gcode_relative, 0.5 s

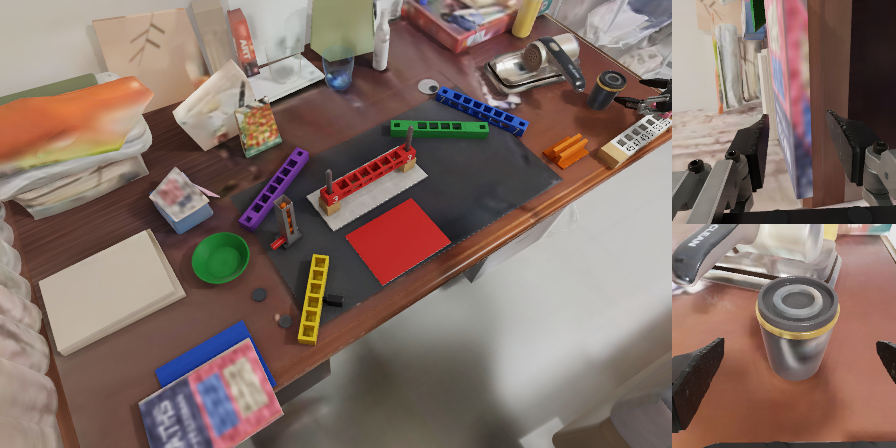R 659 -680 77, 89 16 -42, 18 -98 1, 100. L 311 444 29, 98 10 -18, -18 -2 -98, 39. Camera 231 308 814, 47 -22 -86, -44 -90 -1

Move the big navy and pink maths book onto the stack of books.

T1 G91 G1 X0.0 Y0.0 Z0.0 A0.0 B0.0 C0.0 S100.1
T2 G91 G1 X23.2 Y3.5 Z-4.3 A0.0 B0.0 C0.0 S38.0
